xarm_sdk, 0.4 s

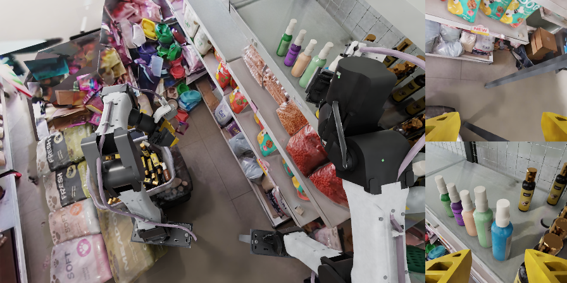R 351 -199 160, 89 -29 -35, -31 -95 0, 42. L 322 202 -163, -2 -76 -65, -76 -41 50, 62. Camera 17 46 524, 39 2 -92, 9 -100 2
right.set_servo_cartesian([350.5, -198.5, 160.0, 179.2, -69.4, -17.4])
right.set_gripper_position(379)
left.set_servo_cartesian([322.3, 202.4, -163.3, 142.1, -34.7, -37.9])
left.set_gripper_position(558)

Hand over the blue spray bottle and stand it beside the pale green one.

finish()
